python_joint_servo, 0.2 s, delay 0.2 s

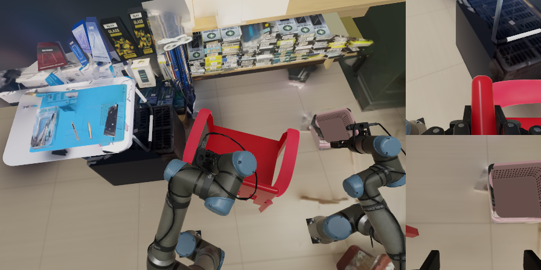R joints -74 -55 -112 -78 83 14, 374 -449 417, 46 -1 -89, 0 -100 1, 88. L joints -121 -78 -63 -134 127 -101, 267 258 626, 29 56 -78, 92 -40 5, 27. Camera -21 171 1516, 43 4 -90, -10 -99 -9
right.servo_j([-1.288, -0.956, -1.954, -1.365, 1.452, 0.246])
right.gripper.move(0.088)
left.servo_j([-2.119, -1.353, -1.092, -2.341, 2.223, -1.762])
left.gripper.move(0.027)

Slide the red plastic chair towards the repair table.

left.servo_j([-2.186, -1.395, -1.030, -2.414, 2.241, -1.843])
left.gripper.move(0.000)
